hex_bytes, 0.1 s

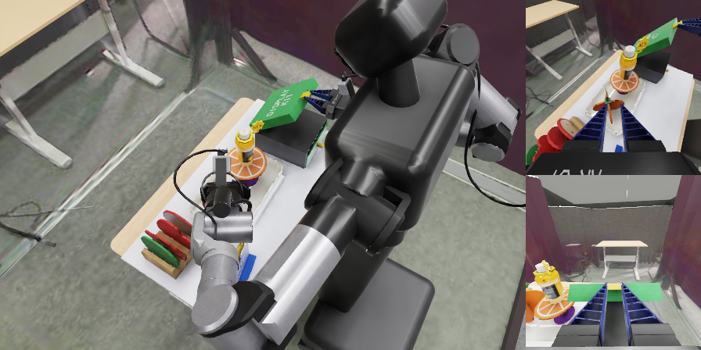R 146 920 910, -88 3 47, 47 0 88, 26. L -95 923 585, -4 58 82, 100 1 5, 27. Camera 1182, 0 84 55, 100 0 0

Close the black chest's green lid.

7857FF79F800800800CA8800800800800800800BA8
